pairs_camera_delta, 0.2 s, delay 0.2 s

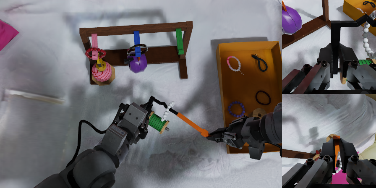R 190 115 1044, -64 19 74, -51 62 -60, 10. L 23 33 1096, 46 -50 73, 84 52 -17, 12. Camera 1229, 0 -32 -95

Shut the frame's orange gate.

R: position x=-29 y=+24 z=+48 rotation rx=+6.6 ry=-8.3 rz=+8.7 grip=-7 | L: position x=+2 y=+2 z=-1 rotation rx=-0.2 ry=+0.4 rz=+0.2 grip=-12
